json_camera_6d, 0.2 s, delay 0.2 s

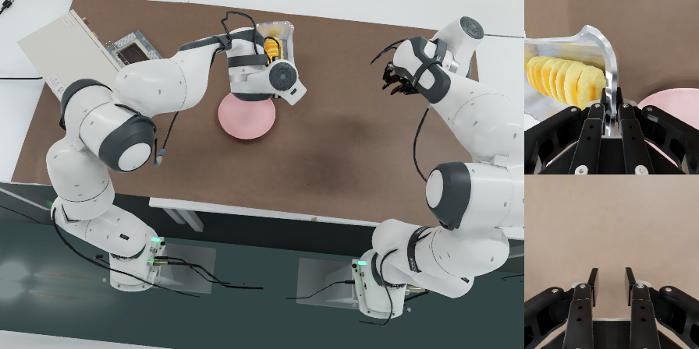R 414 -279 1187, -24 19 95, 84 54 10, 30. L 43 -325 1232, -3 -24 97, 0 97 24, 11. Camera 1166, 1 -32 -95
{"right": {"position": [0.414, -0.279, 1.187], "rotation": [0.491, -0.821, 0.290, 0.838, 0.537, 0.102], "gripper": 0.030}, "left": {"position": [0.043, -0.325, 1.232], "rotation": [1.000, -0.008, 0.025, 0.002, 0.970, 0.243], "gripper": 0.011}}

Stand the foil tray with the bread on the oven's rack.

{"right": {"position": [0.414, -0.279, 1.187], "rotation": [0.491, -0.821, 0.290, 0.837, 0.537, 0.103], "gripper": 0.030}, "left": {"position": [-0.028, -0.347, 1.224], "rotation": [0.954, -0.276, 0.115, 0.237, 0.933, 0.270], "gripper": 0.011}}
